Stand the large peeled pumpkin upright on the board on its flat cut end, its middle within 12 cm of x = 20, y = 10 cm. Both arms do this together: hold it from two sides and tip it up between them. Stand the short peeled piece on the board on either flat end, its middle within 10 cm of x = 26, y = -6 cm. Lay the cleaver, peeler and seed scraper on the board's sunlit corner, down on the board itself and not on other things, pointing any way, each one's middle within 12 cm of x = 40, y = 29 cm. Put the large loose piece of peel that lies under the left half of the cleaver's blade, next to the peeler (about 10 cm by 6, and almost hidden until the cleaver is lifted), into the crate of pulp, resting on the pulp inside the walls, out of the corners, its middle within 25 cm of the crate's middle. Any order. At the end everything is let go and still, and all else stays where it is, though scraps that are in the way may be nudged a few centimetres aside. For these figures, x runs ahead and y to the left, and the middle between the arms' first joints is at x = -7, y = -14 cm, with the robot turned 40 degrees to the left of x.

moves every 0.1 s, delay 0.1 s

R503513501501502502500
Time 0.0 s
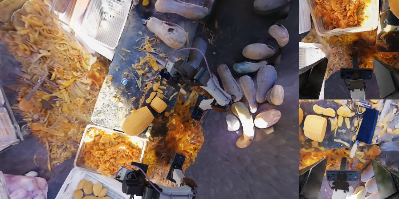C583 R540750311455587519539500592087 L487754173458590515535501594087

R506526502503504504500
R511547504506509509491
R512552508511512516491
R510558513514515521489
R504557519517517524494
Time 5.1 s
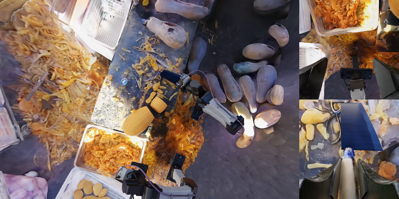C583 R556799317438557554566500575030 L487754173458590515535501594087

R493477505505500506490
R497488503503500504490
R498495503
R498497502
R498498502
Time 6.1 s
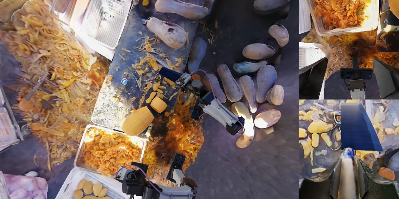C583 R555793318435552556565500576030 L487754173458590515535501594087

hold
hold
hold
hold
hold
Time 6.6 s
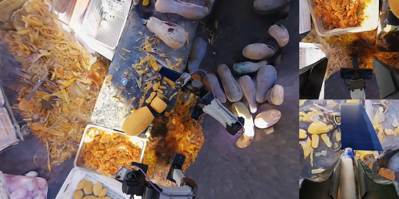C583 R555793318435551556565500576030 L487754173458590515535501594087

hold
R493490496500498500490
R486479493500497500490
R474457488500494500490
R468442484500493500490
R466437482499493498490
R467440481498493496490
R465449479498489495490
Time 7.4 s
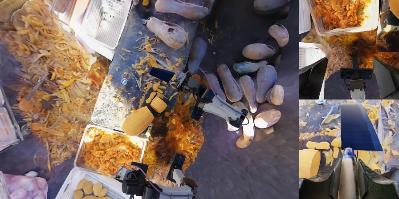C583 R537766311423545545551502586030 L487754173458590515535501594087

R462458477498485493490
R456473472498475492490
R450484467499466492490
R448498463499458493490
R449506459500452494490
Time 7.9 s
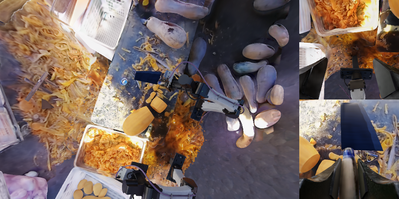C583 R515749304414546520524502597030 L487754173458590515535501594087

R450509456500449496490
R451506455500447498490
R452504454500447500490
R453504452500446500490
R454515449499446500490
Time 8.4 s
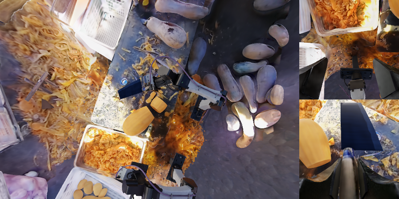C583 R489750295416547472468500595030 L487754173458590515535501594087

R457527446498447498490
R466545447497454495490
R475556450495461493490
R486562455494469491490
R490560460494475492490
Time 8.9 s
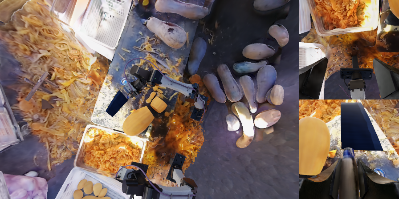C583 R465763283437547437427494568030 L487754173458590515535501594087

R492558463494480493490
R492557465493482493490
R489556466493483494490
R486556467493484495490
R492552468493485494490
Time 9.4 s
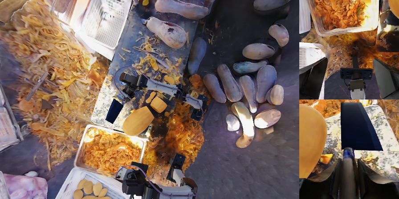C583 R454785277448548429418493556030 L487754173458590515535501594087

R497547469492486492490
R507539469492488491490
R515535468491490489490
R522537467491492487490
R520538466491493488490
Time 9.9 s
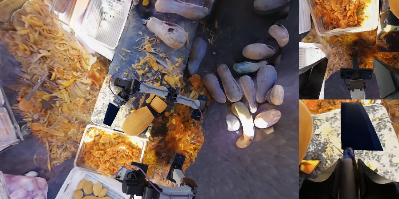C583 R447801272453548426414492550030 L487754173458590515535501594087

R518531470493494490490
R510507476496495497490
R511501481498496496490
R516509484499497492490
R519514486499497490490
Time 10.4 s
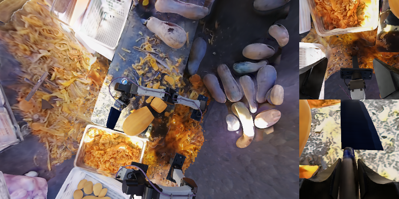C583 R447812268456548424412494548030 L487754173458590515535501594087

R520520487499497489490
R521524488499498488490
R522528488499498488490
R523531489499498487490
R524530489499498487490
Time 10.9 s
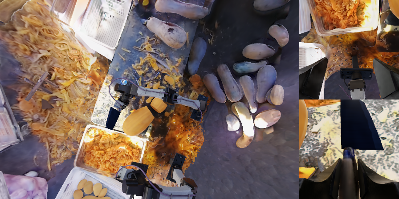C583 R446815267455548425412492547030 L487754173458590515535501594087

R524528489499498487490
R524530489498498486490
R525530489498498486490
R525532489498498486490
R525532489498498486490
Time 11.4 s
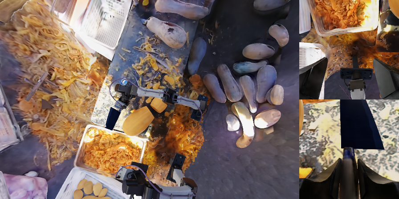C583 R445818267454548425412490547030 L487754173458590515535501594087

R526529488498498485490
R526526488498498485523
R527526488498498485523
R527524488498498485521
R528523488498498484500
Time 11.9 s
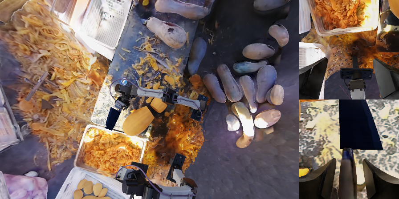C583 R445820267454548425412490547052 L487754173458590515535501594087

R526509489498498485500
R525498490498498486500
R526484494498499485500
R527471497498499486500
R530462502498499486500
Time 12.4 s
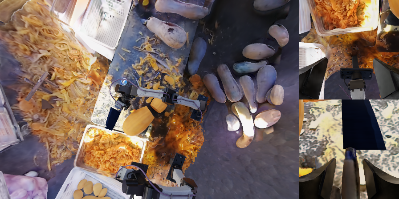C583 R445815267455548425412490547052 L487754173458590515535501594087

R534461506498499485500
R536466506497502484500
R537481507496505482500
R538511503495504477500
R533515499495503479500
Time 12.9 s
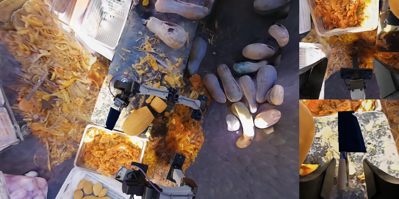C583 R447797270452547426413487548052 L487754173458590515535501594087

R527511497496502482500
R527511496496502482500
R526510496496502483500
R526510496497502483500
R525509496497501484500
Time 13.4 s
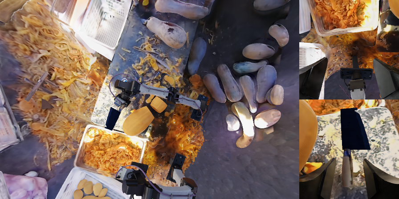C583 R449798270453548426413491549052 L487754173458590515535501594087

R522508497497501486500
R519505497498501489500
R514503498498500492500
R511502499499500494500
R507503499499500496500
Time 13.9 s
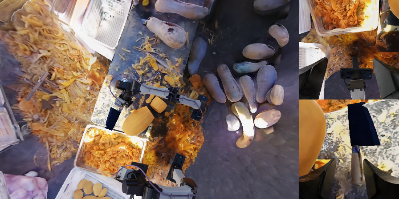C583 R453799269458552426413501550052 L487754173458590515535501594087

R503502500
hold
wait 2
R508490508500505500500
R517480516500510499500
R527477529501523499505
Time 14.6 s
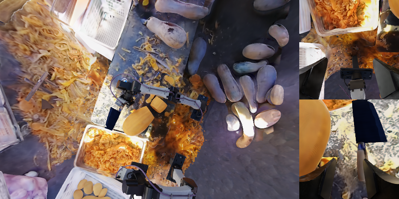C583 R460801270460554426415510553052 L487754173458590515535501594087

R526473540504533502505
R526482546505540502508
R518487549506544503505
R516496551505546501508
R519501552504548499505
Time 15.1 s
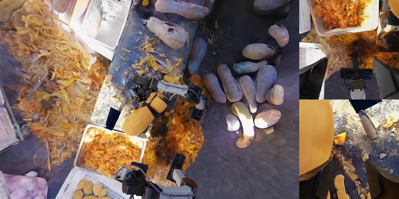C583 R479794285437561452448512584063 L487754173458590515535501594087

R522499553504549499508
R525497554505549498505
R527494555505550498508
R530495556505550498505
R534499556505550497508
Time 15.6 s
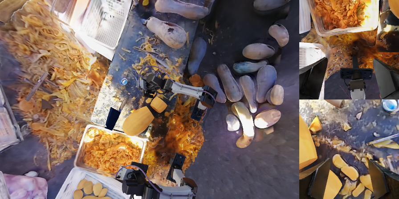C583 R494793302428569496503510599075 L487754173458590515535501594087

R537501556505550496505
R541506556504550495508
R548512556504549494505
R551527553503542493505
R550538549502534494500
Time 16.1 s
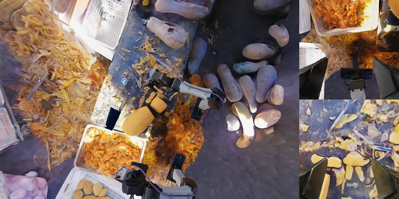C583 R510794321442573536557504582084 L487754173458590515535501594087

R541542540502522496500
R528537534504513500500
R508519524506507503500
R495505518507503505500
R488497514507501505500
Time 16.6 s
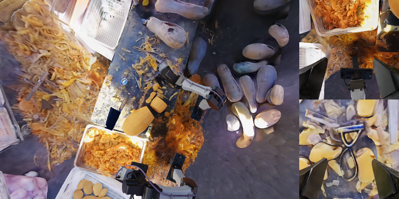C583 R525808330456578545572501569085 L487754173458590515535501594087

R490499511506500503500
R492501509505500502500
R493501508505500502500
R494502508504501501500
R496504506
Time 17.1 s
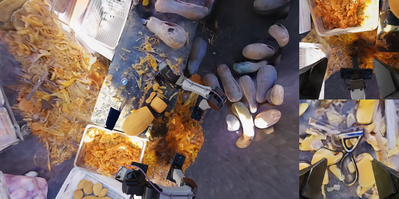C583 R523806332453575548573502569085 L487754173458590515535501594087

R498505503
R499505501
R500503499
R500502498
R500502498
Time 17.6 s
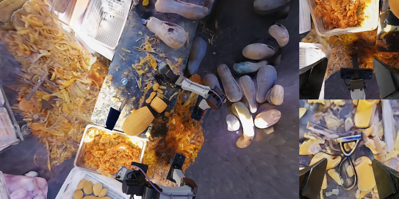C583 R522807334454574549573500568085 L487754173458590515535501594087

R500502498
R500501498
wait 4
R499503500501506500460
R498506500502512501460
R497509501502519502470
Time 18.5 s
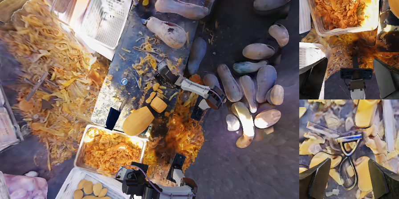C583 R522808333456574551574498567046 L487754173458590515535501594087

R497509504503525504494
R496508507504529505500
R496507509505530506500
R496512510505525506500
R495516511505519507500
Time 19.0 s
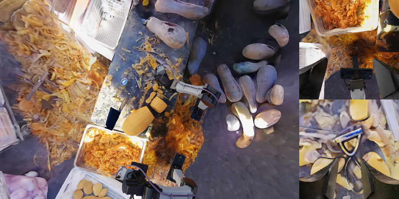C583 R522816331472573562589495546042 L487754173458590515535501594087

R494512511505513507500
R495511509504508506500
R497510506502506505500
R498510505502504504500
R498508504501504504500
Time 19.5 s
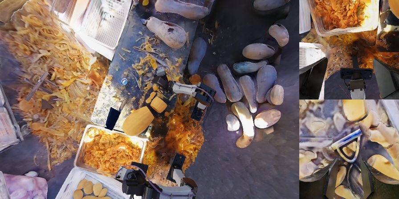C583 R521822333475571566592497538042 L487754173458590515535501594087

R499506504501503503500
R498502504501503503500
R500502503501503502500
R501501503500503501500
R502501502500503501500
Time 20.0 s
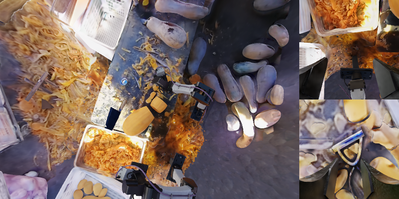C583 R520823333474570567592498538042 L487754173458590515535501594087

R502502502500503501500
R502501502
R502501502
R502501501
R502501501
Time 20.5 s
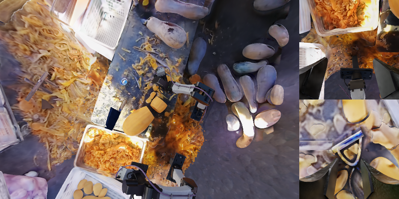C583 R520823334474569568593499536042 L487754173458590515535501594087

hold
hold
R501501500500500499460
R501501499500500499460
R501501499500499500470
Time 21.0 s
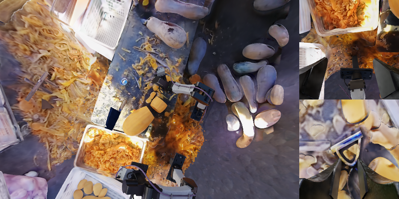C583 R520823334475569568594499535031 L487754173458590515535501594087

R501501499500499500470
R501501499500499500471
R500491498
R501481498
R501463498
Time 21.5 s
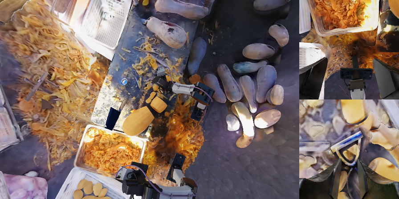C583 R520823334475568569594499535030 L487754173458590515535501594087

R500445499
R496434500
R493430502501499503490
R496450500
R500469499
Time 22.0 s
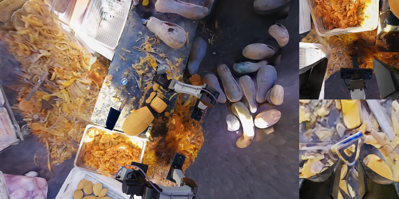C583 R519807334475569568594499535030 L487754173458590515535501594087

R502481498
R500482499
R496479500501499504490
R494479501502499505490
R493482502502499505490
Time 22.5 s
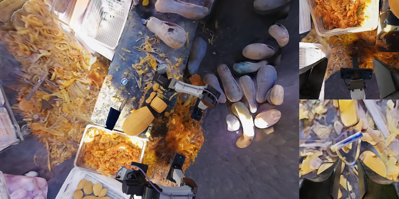C583 R521805333477570567594497535030 L487754173458590515535501594087

R495490501501499503490
R498498500
R499502499
R499502500
hold
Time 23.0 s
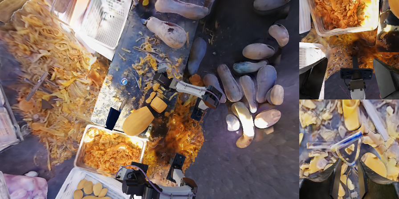C583 R520802334475569568593499536030 L487754173458590515535501594087

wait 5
R486491494500497500490
R473480489501494501490
R448482478502486502490
R431494468502479501490
R423510462502475499490
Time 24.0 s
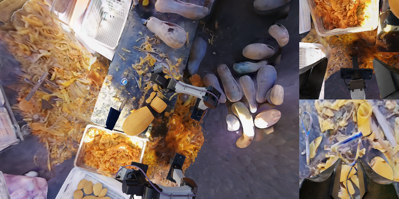C583 R506793329463565566589503546030 L487754173458590515535501594087

R418514462503473500490
R413508463504472504490
R409501464505471507490
R407498464505470508490
R406499462505470508490
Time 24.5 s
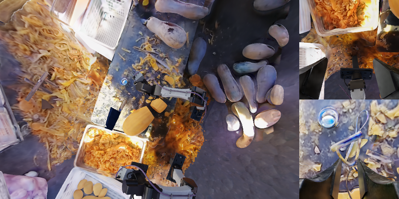C583 R474797313442563551567501574030 L487754173458590515535501594087

R407502461505469507490
R408504459505469507490
R411509458505470506490
R414512457504470505490
R432527462503477502490
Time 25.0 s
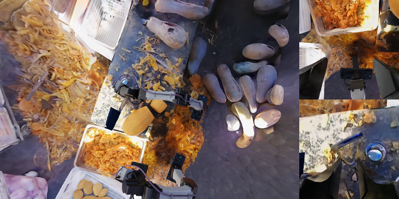C583 R437794300420552530537501593030 L487754173458590515535501594087

R450543467502484498490
R475555478500490494490
R487558487500494494490
R496555493499496494490
R495545495499498497490
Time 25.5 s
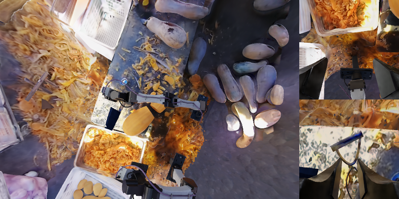C583 R424806293418553521524499597029 L487754173458590515535501594087

R494540495
R494538496
R494534496
R494532496
R495533496
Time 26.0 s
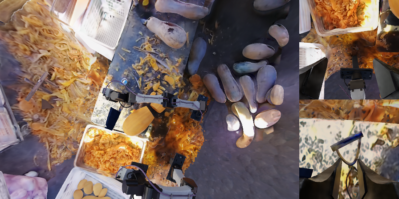C583 R424813293418554521524499597029 L487754173458590515535501594087

R496535496
R497534496
R497532496
R497527496499498501516
R497524496499498501516
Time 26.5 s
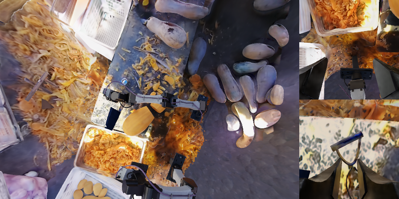C583 R424816293418553521524499597029 L487754173458590515535501594087

R498522496499498500514
R497517496
R498506496
R499496497
R506480495
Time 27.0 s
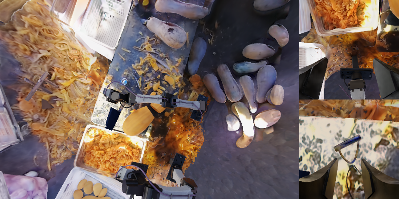C583 R423816293417553520523500597044 L487754173458590515535501594087

R513467493
R519462492
R520448491
R513449492500499503500
R508463493
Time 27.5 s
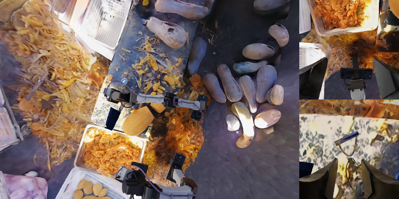C583 R428806292418554520523499597044 L487754173458590515535501594087

R505482493
R505496493
R505498493
R505498493
R504496494
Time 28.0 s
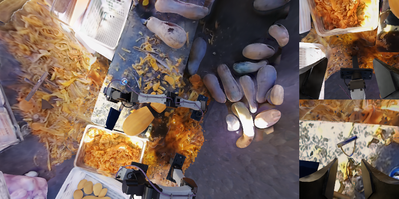C583 R428804291418554520523500597044 L487754173458590515535501594087

R502491496
R501488499
R500488501
R500493501
hold
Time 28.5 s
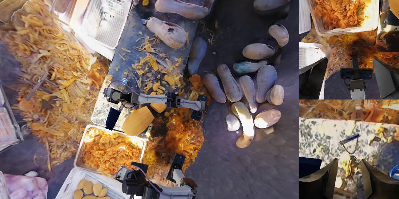C583 R429801290417553519522500597044 L487754173458590515535501594087

R500504501
R500505501
R499504501
R499503501
R499502501
R499502501
R499502501
R499502501
R499502501
R510498509500507500505
R521494517499513499505
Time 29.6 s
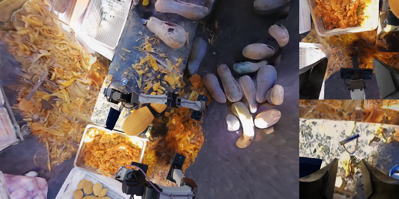C583 R430802290418554519522499597045 L487754173458590515535501594087

R537491531498525499513
R545479542499536502510
R550472550500543504517
R553473556500548505511
R559482559500550503517
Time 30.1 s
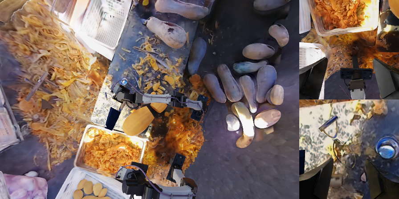C583 R445801300431558543553500585068 L487754173458590515535501594087

R566493559499551499511
R570506556499547497514
R572514552500543496508
R564521543501531496506
R552523534502522497500
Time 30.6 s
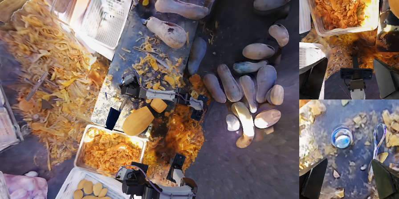C583 R466805320462561569588500548085 L487754173458590515535501594087

R533513521503513499500
R515499513503508502500
R504487509504506505500
R502485507504505505500
R503486507504505504500
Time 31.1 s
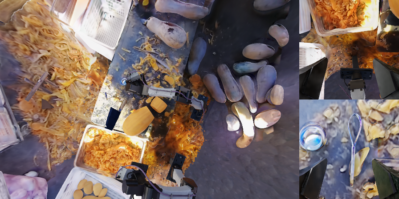C583 R474810324470563571591498541086 L487754173458590515535501594087

R504488507504504502500
R504491505503504501500
R504495503502503501500
R503498502
R502501501
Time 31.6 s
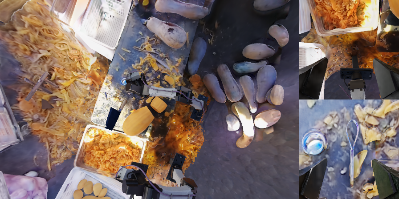C583 R474807326471560575593499537086 L487754173458590515535501594087

hold
hold
hold
R501512502500499499460
R501523504500500499460
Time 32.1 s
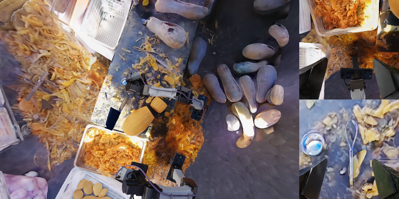C583 R475807326471560575593499537072 L487754173458590515535501594087

R501532504500500499460
R499535505500499499473
R498535505500499499479
R498535504500499498493
R498536502499499497500
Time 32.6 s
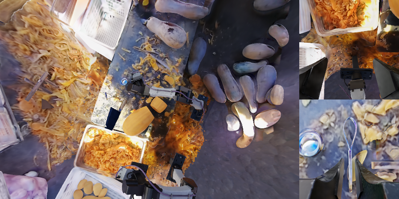C583 R475812327470558575593502536020 L487754173458590515535501594087

R499539501499499496500
R501538501499499495500
R503535500499499494500
R502531500499499494500
R502528500499499494500
